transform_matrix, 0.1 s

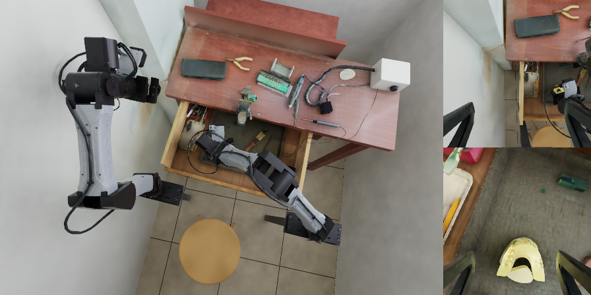R 269 121 -88, 48 9 -87, 30 -95 6, 84. L 277 355 328, 50 -1 -86, 1 -100 2, 98. Camera -6 45 962, 24 6 -97, 23 -97 0
right matrix: 0.825 0.298 0.479 0.269 0.291 -0.952 0.091 0.121 0.484 0.064 -0.873 -0.088; gripper: 0.084
left matrix: 0.864 0.015 0.503 0.277 0.023 -1.000 -0.011 0.355 0.502 0.021 -0.864 0.328; gripper: 0.098

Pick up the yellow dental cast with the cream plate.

right matrix: 0.829 0.302 0.470 0.265 0.312 -0.948 0.058 0.108 0.464 0.099 -0.881 -0.105; gripper: 0.083
left matrix: 0.864 0.015 0.503 0.277 0.023 -1.000 -0.011 0.355 0.503 0.021 -0.864 0.328
